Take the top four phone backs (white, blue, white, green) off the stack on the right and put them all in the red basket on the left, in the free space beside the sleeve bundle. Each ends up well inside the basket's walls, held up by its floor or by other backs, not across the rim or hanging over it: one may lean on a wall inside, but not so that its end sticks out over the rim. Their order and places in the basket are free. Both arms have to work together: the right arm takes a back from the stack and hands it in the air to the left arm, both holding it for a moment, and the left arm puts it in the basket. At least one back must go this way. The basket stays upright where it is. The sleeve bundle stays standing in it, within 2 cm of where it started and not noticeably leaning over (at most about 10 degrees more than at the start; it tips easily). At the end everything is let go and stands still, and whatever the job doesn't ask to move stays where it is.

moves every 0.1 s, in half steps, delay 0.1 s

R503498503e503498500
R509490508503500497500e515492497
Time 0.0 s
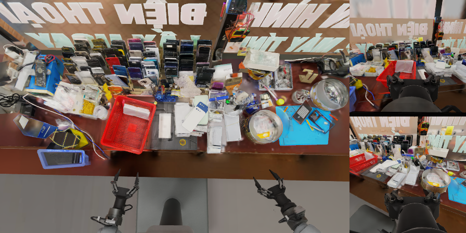C578 R605768236468559574592502538090e571746114 L444765239517527595598499482089e418712087

R522478518504500495500e532484495
R528470526504498493500e551476495
R536460535506498489500e567466497
R539450544507498488500e579456498
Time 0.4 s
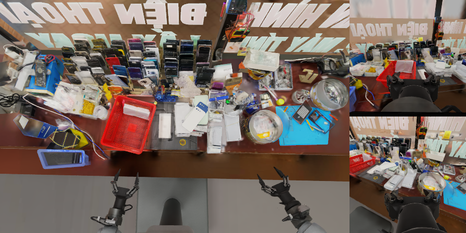C578 R610762241470558576592497538090e579742113 L444765239517527595598499482089e418712087

R538442554507496488500e591444502
R534434566506494489500e602434511
R528430577506494489500e607424520
R518428589508494491500e608412529
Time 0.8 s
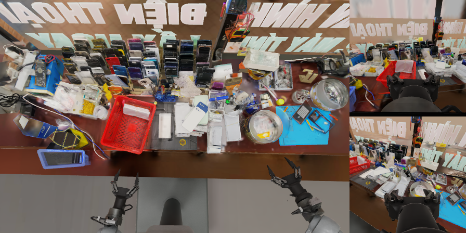C578 R617749253473554580592489539090e596731115 L444765239517527595598499482089e418712087

R504430596506494492500e608404542
R491436603504494493500e605398558
R473442612501494496500e600392574
R455454618498494499500e592388590
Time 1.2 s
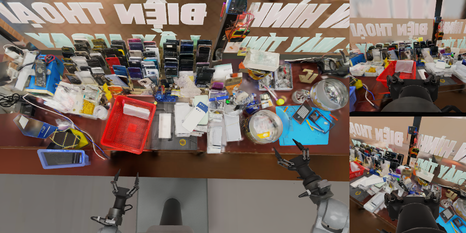C578 R618733274474550583591483539090e617712124 L444765239517527595598499482089e418712087

R441470620496494499500e581388607
R425488620492494501500e565392623
R410508617487496503500e551400637
R395528610484498500500e533408646
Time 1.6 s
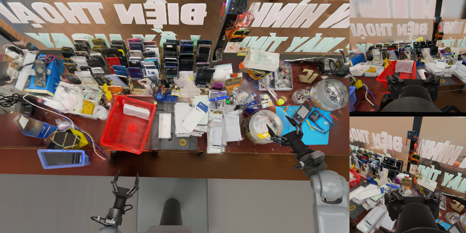C578 R607726298472551581591487540090e631692145 L444765239517527595598499482089e418712087

R384550599482498500500e517418653
R372568587477498502500e499432659
R365586571474500500500e482446661
R365596552474502497500e468456657
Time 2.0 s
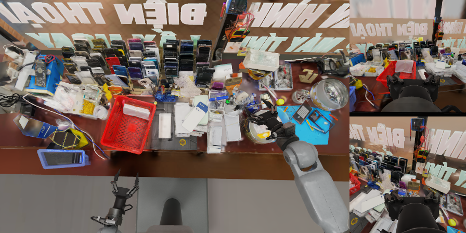C578 R586736317472560575592495538090e634677174 L444765239517527595598499482089e418712087

R360606533473500496500e455470650
R363616512471500494500e445484641
R369618496471500494500e438494630
R376614481472500493500e432502618
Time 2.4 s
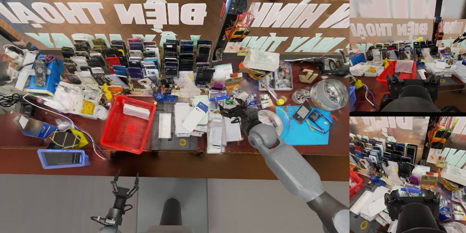C578 R561756323476574563594500535090e626671202 L444765239517527595598499482089e418712087

R389608469474500491500e431510604
R396598459476498491500e432514589
R410586458479498491500e437516575
R426572458481498492500e444516560
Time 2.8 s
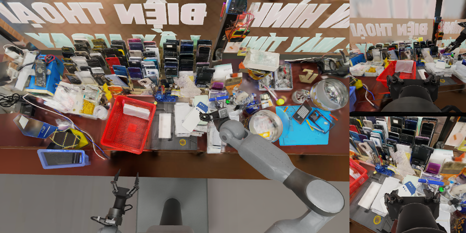C578 R541776317482585549594501533090e613673221 L444765239517527595598499482089e418712087

R441556462485498493500e452514546
R459542472489498494500e465512533
R475526483493498496500e479508519
R491512492e491504508
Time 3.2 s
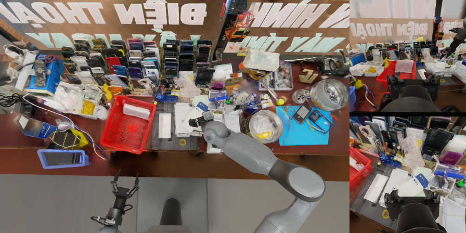C578 R530786310485590540594501534090e605675229 L444765239517527595598499482089e418712087

hold
hold
hold
hold
R500504503500510500464
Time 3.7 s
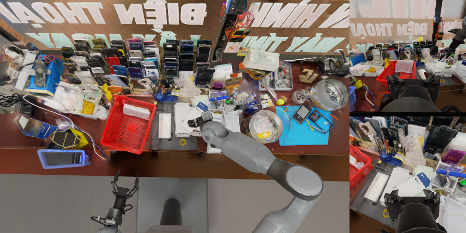C578 R529787310485591539594500534090e604675231 L444765239517527595598499482089e418712087

R502506504500518500464
R497512503500528500475
R498514506500540500493
R493520505500546500500e458518530
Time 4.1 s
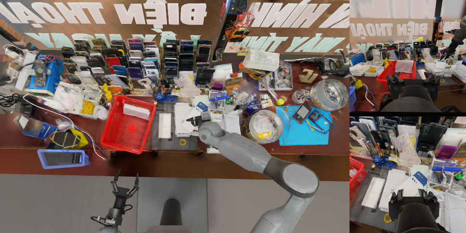C578 R531788311493591542599500516055e601677233 L444765239517527595598499482089e418712087

R492522509500550500500e449522534
R492522509500552500500
R491522508500554500500
R489522507499550502500
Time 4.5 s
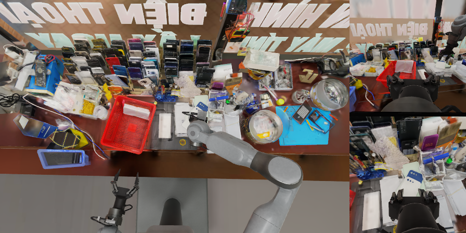C578 R531792313510590542597500477054e592682238 L444765239517527595598499482089e418712087

R488522508499548502500
R494518508500542500500e457550514
R492514506500532500500e464550509
R490514502499522502500
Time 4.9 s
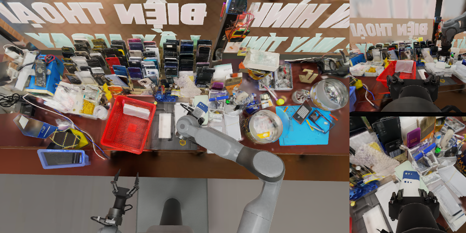C578 R531795315523590536584500446054e582690243 L444765239517527595598499482089e418712087

R495510503500514500500
R496504502500508500500
hold
hold
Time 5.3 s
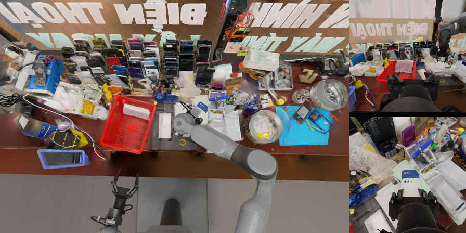C578 R530797316526591533579500438054e579693243 L444765239517527595598499482089e418712087

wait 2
R500502500
R500504500
R500506500
R500506500
R500504500e505516494
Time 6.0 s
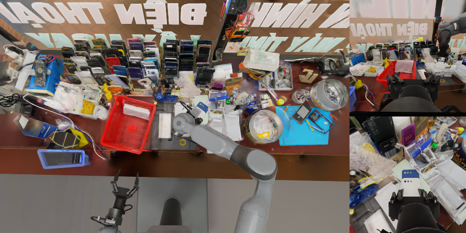C578 R530798316526591533578500438054e579694243 L444765239517527595598499482089e418712087

R500504500e505518494
R501508498
R504508501
R500500500
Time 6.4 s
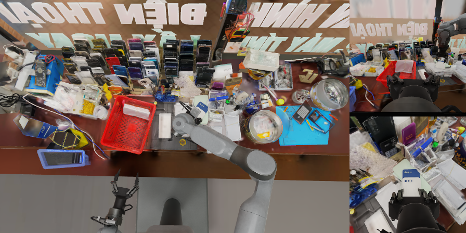C578 R530798316526591533578500438054e579696243 L444765239517527595598499482089e418712087

R500500500
hold
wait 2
R500496500500500500535 L502500507499504502500
R500490500500500500535 L504502514498510506500
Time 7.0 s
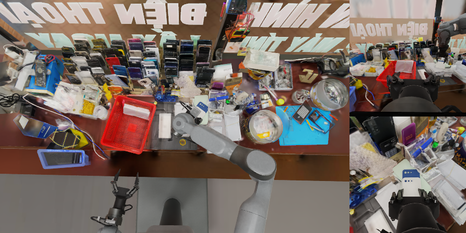C578 R530798316526591533578500438060e579696243 L444766239518527595598499482089e417713088

R485488480500500500525 L505498522498516509500e446518528
R471488463502498501507 L507496526498518509500e441520534
R454490442 L509496536496522512500
R452488432 L511498543494526513500
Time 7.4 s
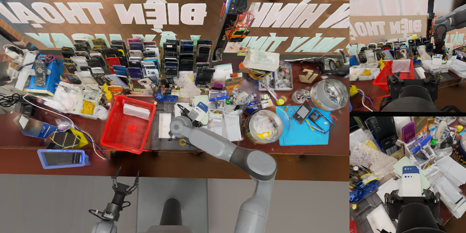C578 R526796310526591533578501437089e579696243 L446767243527532591595504470089e407716094

R456500443 L512494549495532516500
R464512458 L511498550493534518500
R483522476 L508498553495532519500
R493524489 L508500553495532519500
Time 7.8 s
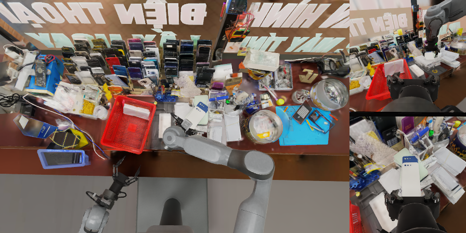C578 R519797301526591534578501438089e577696244 L449767252543541581585512449089e391723110

R500514500e492494504 L510502552493532518500
R502504501e493488505 L510502552493532518500
R502496504501498498465 L510502552493534518500
R500498503501500498465 L508504553493534518500
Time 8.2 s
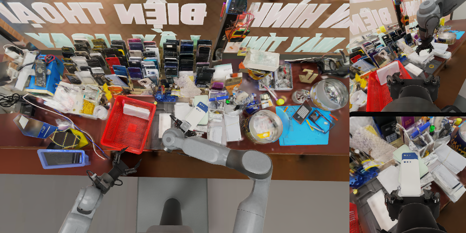C578 R518799300526591534579500438084e576696244 L452767262555551566568519429089e376725133

R500500503500500500475 L507506552492532516500
R502498501500500500485 L508504553490532518500e462474632
R500480500500500500485 L507504555492532519500e479482627
R498462496500500500485 L505504553493532518500
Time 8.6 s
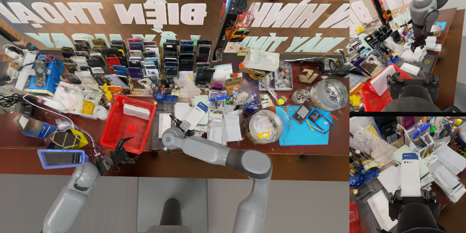C578 R518799300526591533579500438070e576695244 L454768272563562547545521413089e367722160

R488430496502488501490 L507504555493530518500
R481412492502476501490 L509502556493530518500
R475438495502458501490 L511500556492532516500
R473472498502444501490 L510502557492532516500
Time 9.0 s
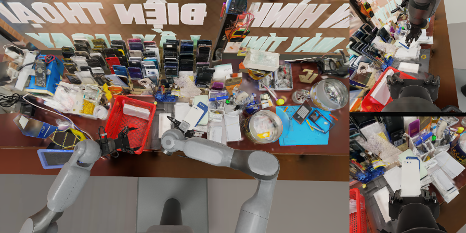C578 R515787298521591536586500450070e579689244 L456769281563573528520519404089e370723184

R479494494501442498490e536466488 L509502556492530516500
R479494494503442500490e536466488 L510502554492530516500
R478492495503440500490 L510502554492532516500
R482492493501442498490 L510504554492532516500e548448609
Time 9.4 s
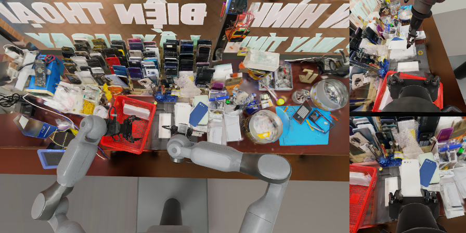C578 R508785296503591542600501492069e586683242 L459769291557581508493514401089e380721207

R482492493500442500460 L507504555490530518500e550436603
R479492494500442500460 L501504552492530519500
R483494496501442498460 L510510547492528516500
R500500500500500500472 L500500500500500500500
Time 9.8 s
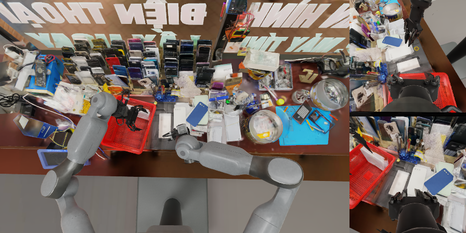C578 R501784294484591539593501537022e592678239 L462770301547588490468507405089e391712226

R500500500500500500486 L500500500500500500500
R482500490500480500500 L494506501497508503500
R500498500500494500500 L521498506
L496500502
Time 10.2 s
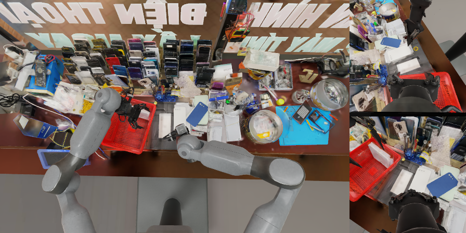C578 R500784294481591538591501542000e592677238 L464770302546588488465506406089e393708230

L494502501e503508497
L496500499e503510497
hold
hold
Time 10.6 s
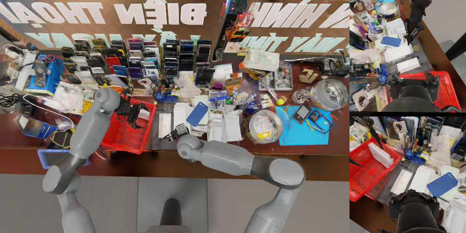C578 R500784294481591538591501542000e592677238 L462770302546588488466506406089e394709230

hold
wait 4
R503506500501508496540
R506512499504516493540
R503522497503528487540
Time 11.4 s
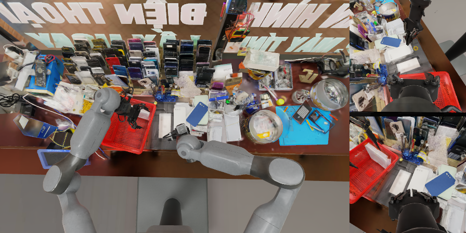C578 R502784295485591540593499538019e591678239 L463770302546588488465506406089e394710230

R504530495504538483540
R495528496505538481540
R494530492504536483535
R493538499503524487520
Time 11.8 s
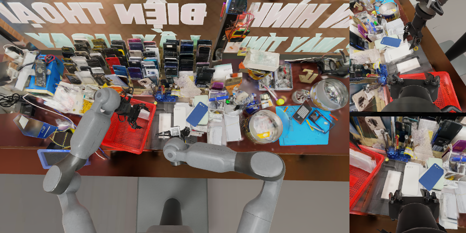C578 R505789295509589544598485510076e579682245 L463770302546588488465506406089e394710230

R496548505501514493508e446520515
R504540508501508496500e468510508
R504526508
R499514502
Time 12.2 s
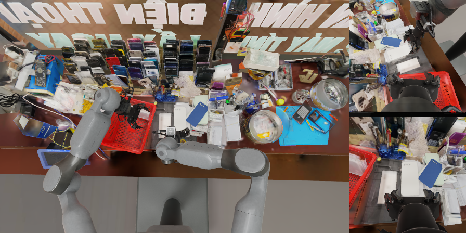C578 R506797297518588544598481499089e569686248 L463770302546588488465506406089e394710230

R498506499
hold
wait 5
R500504503497500500500
R501506506
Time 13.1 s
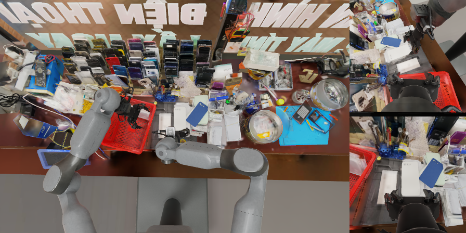C578 R506798297518588543598480500089e569687248 L463770302546588488465506406089e394710230

R501506506497502500500
R500506503
R499506502
R500508500
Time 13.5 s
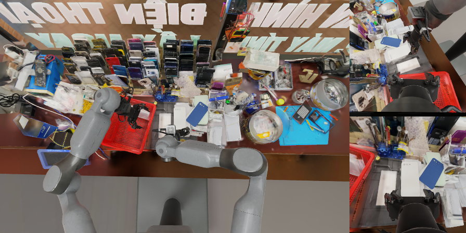C578 R506799298518589542598480499089e568688248 L463770302546588488465506406089e394710230

R500510497
R501508498
R501508498
R502508501
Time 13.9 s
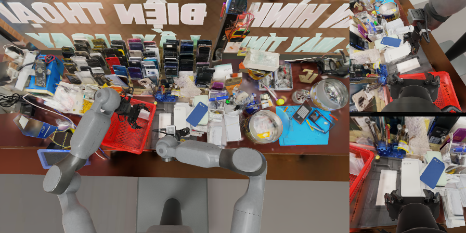C578 R506801298518589542598480499089e568689248 L463770302546588488465506406089e394710230

R501508498
R501506498
hold
hold
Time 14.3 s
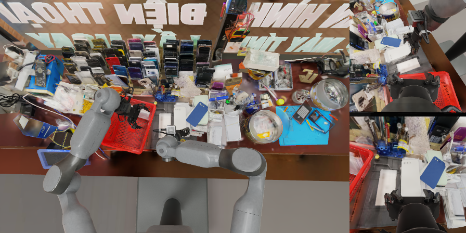C578 R506802298518589542598480499089e568689248 L463770302546588488465506406089e394710230

hold
hold
R500500500498500499465
R500500500498500499465
R500500500500500500475
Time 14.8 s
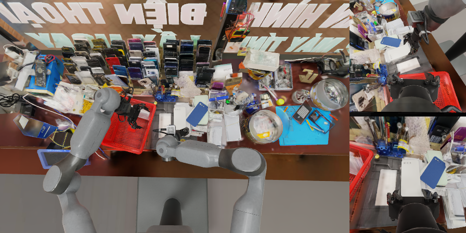C578 R506802298518589542598480499075e568689248 L463770302546588488465506406089e394710230

R501500498500500500484
R501500498500500500484
R501500498500500500484
R501484496 L502502501
R502466494 L504506501
R497432495499496502490 L507510501499502502500
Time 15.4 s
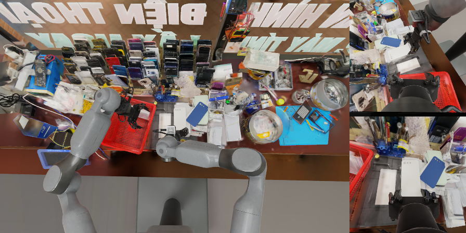C578 R506800297519589542598480500071e569688247 L463770302546588488465506406089e394709230

R494408492499490502490 L509514502499502504500e500470516
R484426497499470507490 L513516500499504504500e500462518
R476456498497452510490 L505516504501504506500
R487478497495448509490 L510518503499504504500
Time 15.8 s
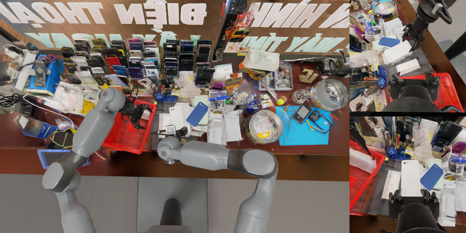C578 R503787295508590542597483517071e575679246 L466773301544589486463504407089e395705232

R488486498495448509490 L517518504499504504500
R488490498495450509490 L515516504499504504500e515470520
R488490498496450507490e534456481 L510516503497504503500e510464519
R487490500496450507490e520448485 L503514505499502504500
